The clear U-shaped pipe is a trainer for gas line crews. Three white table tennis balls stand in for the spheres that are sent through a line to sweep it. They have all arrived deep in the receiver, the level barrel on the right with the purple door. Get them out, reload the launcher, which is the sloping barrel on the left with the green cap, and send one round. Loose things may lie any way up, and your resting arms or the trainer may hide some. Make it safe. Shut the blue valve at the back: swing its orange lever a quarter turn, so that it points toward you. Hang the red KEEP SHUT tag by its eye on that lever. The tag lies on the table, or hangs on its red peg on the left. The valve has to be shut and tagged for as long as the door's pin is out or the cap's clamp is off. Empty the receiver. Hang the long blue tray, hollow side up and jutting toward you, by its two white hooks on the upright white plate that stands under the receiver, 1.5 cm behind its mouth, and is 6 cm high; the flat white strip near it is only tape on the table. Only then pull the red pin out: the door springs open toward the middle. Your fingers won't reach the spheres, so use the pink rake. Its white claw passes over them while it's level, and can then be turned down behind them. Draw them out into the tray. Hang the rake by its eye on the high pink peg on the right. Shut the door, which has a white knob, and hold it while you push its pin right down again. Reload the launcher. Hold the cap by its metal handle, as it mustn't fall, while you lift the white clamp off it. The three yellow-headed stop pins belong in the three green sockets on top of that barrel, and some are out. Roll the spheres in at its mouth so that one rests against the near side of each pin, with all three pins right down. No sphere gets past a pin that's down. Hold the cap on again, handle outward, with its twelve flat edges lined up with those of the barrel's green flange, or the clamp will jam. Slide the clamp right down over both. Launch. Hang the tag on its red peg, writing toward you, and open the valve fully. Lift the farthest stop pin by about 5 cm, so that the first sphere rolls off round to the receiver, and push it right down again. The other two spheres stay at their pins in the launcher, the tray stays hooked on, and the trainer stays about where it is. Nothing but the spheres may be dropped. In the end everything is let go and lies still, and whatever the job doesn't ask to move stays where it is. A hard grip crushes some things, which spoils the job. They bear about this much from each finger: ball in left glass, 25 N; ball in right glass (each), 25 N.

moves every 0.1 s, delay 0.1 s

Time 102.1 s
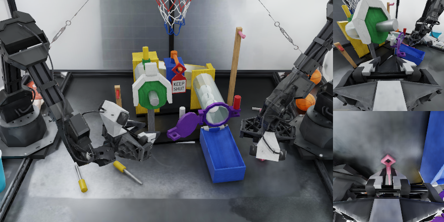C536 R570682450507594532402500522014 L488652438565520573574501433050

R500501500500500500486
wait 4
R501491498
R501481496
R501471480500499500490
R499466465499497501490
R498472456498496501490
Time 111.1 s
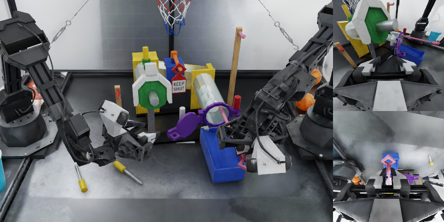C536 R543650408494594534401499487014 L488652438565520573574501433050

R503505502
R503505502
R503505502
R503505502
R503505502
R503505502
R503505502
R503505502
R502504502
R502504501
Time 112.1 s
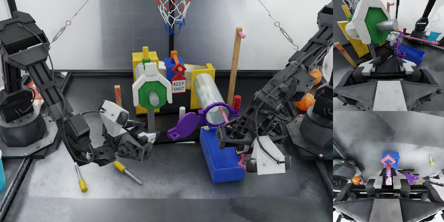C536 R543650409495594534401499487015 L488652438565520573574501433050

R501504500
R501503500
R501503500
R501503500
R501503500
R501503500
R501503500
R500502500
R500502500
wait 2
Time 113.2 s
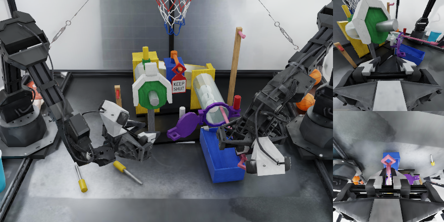C536 R543651409495593535401500487015 L488652438565520573574501433050

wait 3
R499500509
R497500519
R494499531
R492495539
R492495541
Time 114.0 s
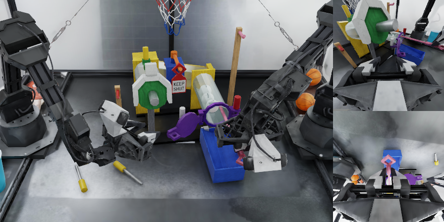C536 R543652416496593536401502486014 L488652438565520573574501433050

R492495541
R492495540
R493496540
R495496527
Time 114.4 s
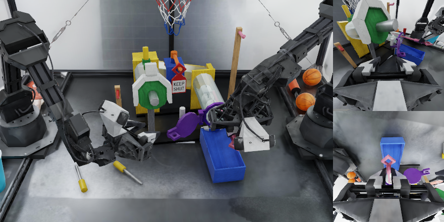C536 R541652430496593536401501486014 L488652438565520573574501433050

R496497524
R496497522
R495497524
R496497517
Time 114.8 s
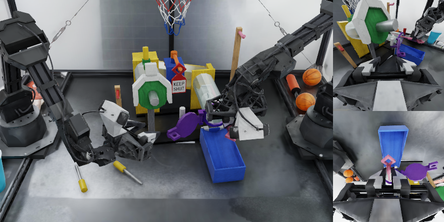C536 R539652440496593536401501487015 L488652438565520573574501433050

R497497513
R497498512
R496498513500500502490
R497498512
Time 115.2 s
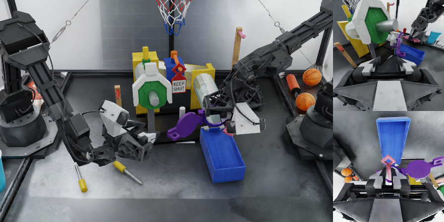C536 R539652443496593536401501487015 L488652438565520573574501433050

R497497509
R497498509
R497498510501500501490
R497498511
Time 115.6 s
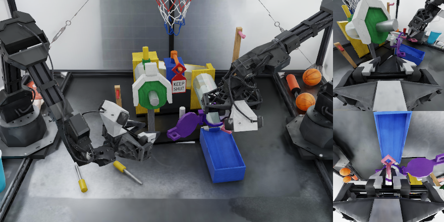C536 R538652446495593536401500487015 L488652438565520573574501433050

R498498508
R499498505
R499498502
R499497502
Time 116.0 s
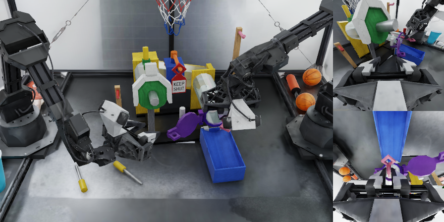C536 R538652448496593537401501487015 L488652438565520573574501433050

R499497502
R499497502
R499497501
R499497502
R499497502
R499497502
R499497502
R499497502
R499498501
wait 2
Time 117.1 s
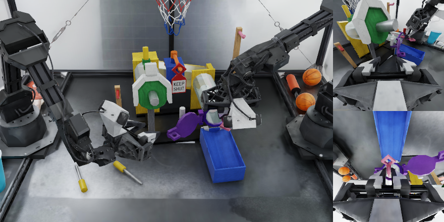C536 R538652448495593537401500487015 L488652438565520573574501433050

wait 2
R499501500500500497490
R499502499500501494490
R499502498500501488490
R500502498500501484490
R501502498501501480490
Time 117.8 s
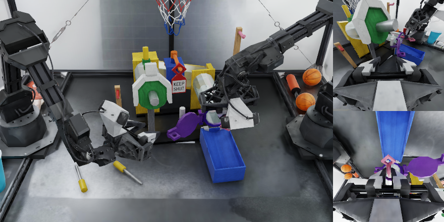C536 R538652449504593538401509487015 L488652438565520573574501433050

R501503498501501478490
R502503498501501479490
R502503499501502481490
R501502494500501487490
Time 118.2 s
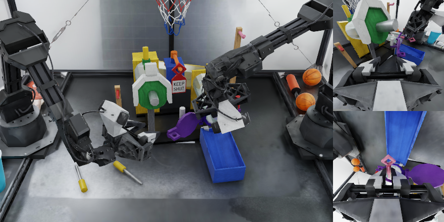C536 R539653449529587539407536488015 L488652438565520573574501433050

R501501489500501492490
R501500486500500497490
R501501483
R502501480
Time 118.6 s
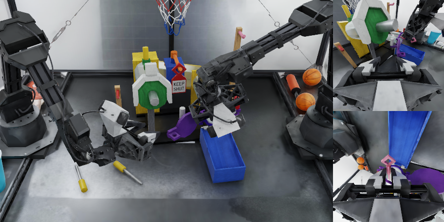C536 R539653446534585539410541489015 L488652438565520573574501433050

R502501479
R502500478
R502500477
R503500477
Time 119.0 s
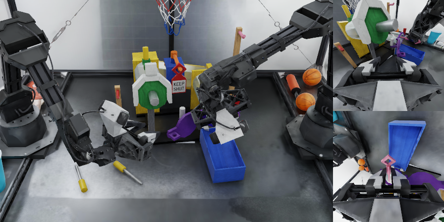C536 R540653441534585539410541489015 L488652438565520573574501433050

R503501477
R503501477
R503500477
R503501477
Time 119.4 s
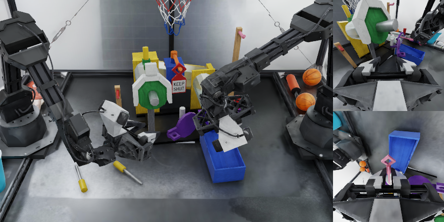C536 R541653434534585539410541489015 L488652438565520573574501433050

R503501477
R504501477
R504500477
R504500477
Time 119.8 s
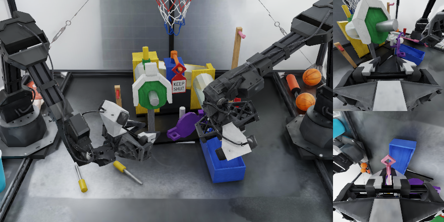C536 R542653427534585539410541489015 L488652438565520573574501433050

R503500477
R503500476
R503500477
R504500476
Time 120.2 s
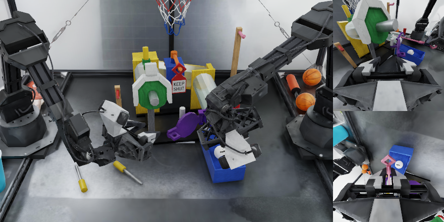C536 R543653421534585539410541489015 L488652438565520573574501433050

R504500477
R504500477
R504500477
R504499477
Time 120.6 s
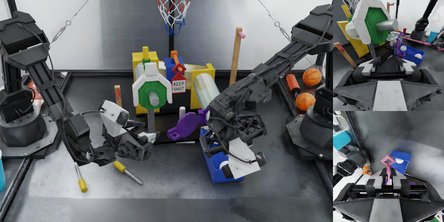C536 R544654414534585539410541489015 L488652438565520573574501433050

R505500477
R505500477
R505499477
R505499477
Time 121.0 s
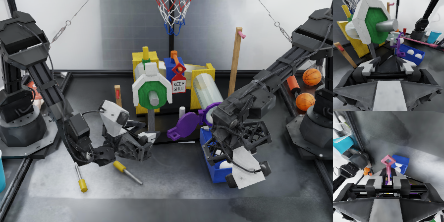C536 R545654408534585539410541489015 L488652438565520573574501433050

R504499478499500499490
R504500482
R503500486
R503499487
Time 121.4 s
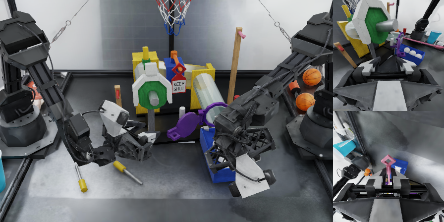C536 R546654402535585539410542489015 L488652438565520573574501433050

R503499487
R503499487
R503497492
R502497496
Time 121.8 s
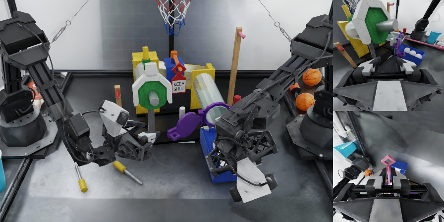C536 R546654400535585539410542489015 L488652438565520573574501433050

R501497498
R501497497
R501497497
R501497497
R501497497
R501497497
R501498497
R501498497
R501498497
R501498497
R501498497
R501498498
R501499499
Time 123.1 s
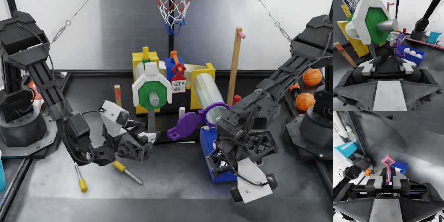C536 R546653399535585538410542489015 L488652438565520573574501433050

R500499499
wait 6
R503495491501501501490
R504492484502502502490
R508488489505506505490
R509486499508511508490
R508483509510514510490
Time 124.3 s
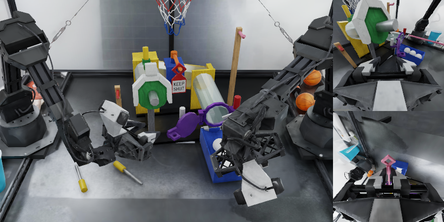C536 R549650395533585541407537499015 L488652438565520573574501433050

R507479515510515512490
R507479518511515512490
R507480518511515513490
R506482519510515513490
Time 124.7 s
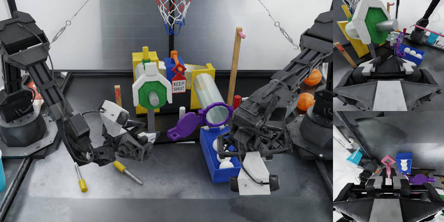C536 R550643400529584545405521522015 L488652438565520573574501433050

R505483519510515513490
R504483520510515513490
R503484520510515514490
R502484520510515514490
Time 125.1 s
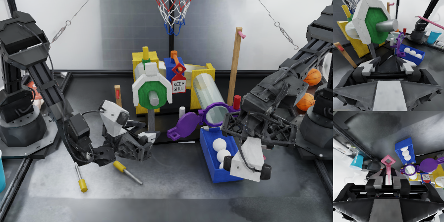C536 R552637406525583549409502542015 L488652438565520573574501433050

R502485521510515514490
R501486522510514514490
R500486522510514515490
R499487523510515515490
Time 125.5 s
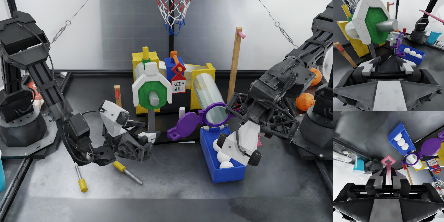C536 R552632412520582554420481557015 L488652438565520573574501433050

R499487523510515515490
R498488524510515515490
R497489525509515515490
R496489525509515516490
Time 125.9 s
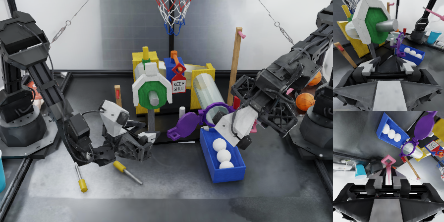C536 R552627419515579559437461567015 L488652438565520573574501433050

R496490526509515517490
R496490526509515517490
R496491526509515517490
R495491526509515517490
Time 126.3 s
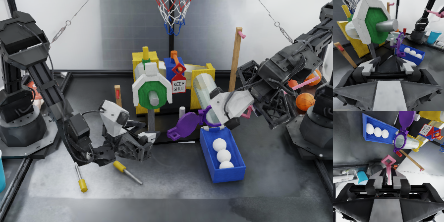C536 R551623426510576564460444573015 L488652438565520573574501433050

R495492527509515517490
R495492527509515517490
R495493527509514518490
R495494527509514518490
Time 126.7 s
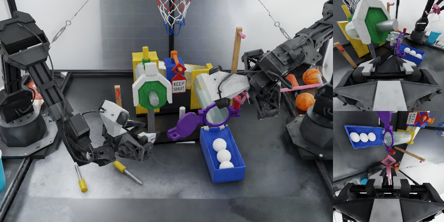C536 R550620434507572569486432572015 L488652438565520573574501433050

R495494527509513519490
R495495527508513519490
R495495527508513519490
R495495527508513519490
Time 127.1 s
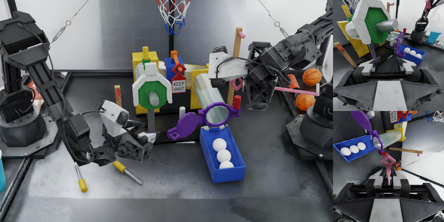C536 R549617441502568573514427567015 L488652438565520573574501433050

R496496527508513519490
R496496527508512519490
R497497528508512519490
R498498528508512520490
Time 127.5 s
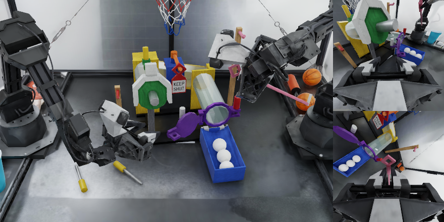C536 R549615448499564577537429560015 L488652438565520573574501433050

R498498527508511520490
R498498527508510520490
R499499527508511520490
R500499527507510520490
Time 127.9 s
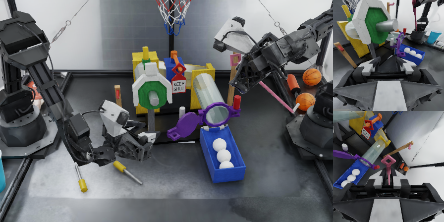C536 R549614456495558581562438548015 L488652438565520573574501433050

R501500527507510520490
R502500527507509520490
R502501527508509520490
R504502527507509520490
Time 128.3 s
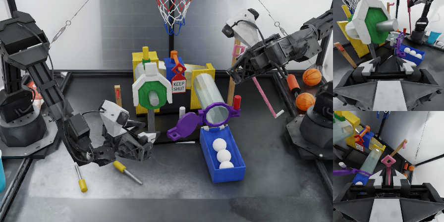C536 R551614465491552585583457535015 L488652438565520573574501433050

R505502527507508520490
R506502527507508520490
R507503526507508520490
R508505527507507520490
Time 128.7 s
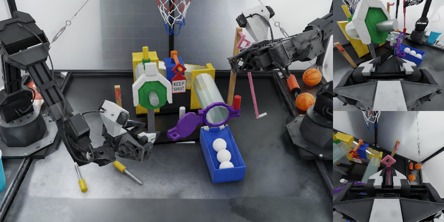C536 R553614472488546588594477525015 L488652438565520573574501433050

R508505526507506518490
R505504520506504512490
R502505518505502506490
R499505517504501503490
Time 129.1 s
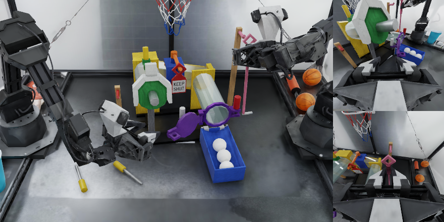C536 R557615479486540590598497517015 L488652438565520573574501433050

R498505516504501501490
R498505514504500501490
R498505512504500500490
R498504511503500500490
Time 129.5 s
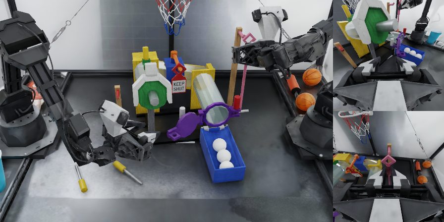C536 R557616484485539591599500516015 L488652438565520573574501433050

R498504511503500500490
R499504512504500500490
R498504509504500500490
R498503506503500499490
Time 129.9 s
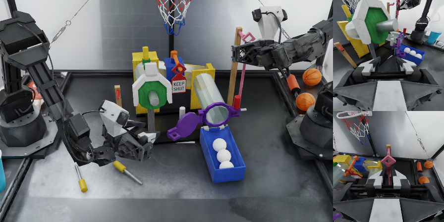C536 R557617487484538591599503516015 L488652438565520573574501433050

R498502503503500498490
R499502503503500498490
R499502503503500498490
R499502503503500498490
R498502503503500498490
R498502503503500498490
R498502503503500498490
R498502503503500498490
R498502503503500498490
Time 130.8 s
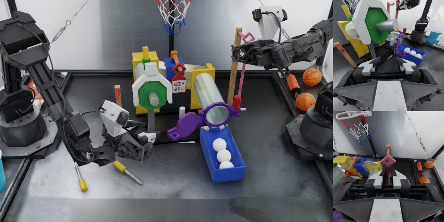C536 R557617487484538591599503516015 L488652438565520573574501433050

R498502502503500498490
R499502502
R499502501
R500502501
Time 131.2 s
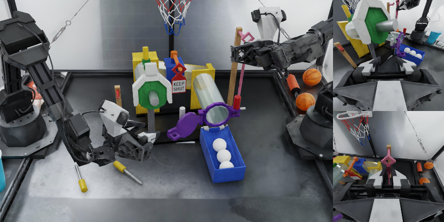C536 R557617487485537592599502516015 L488652438565520573574501433050

hold
R500502502
R500502502
R500501501
hold
hold
hold
R500501502
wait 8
R499502507501500499490
R498503514
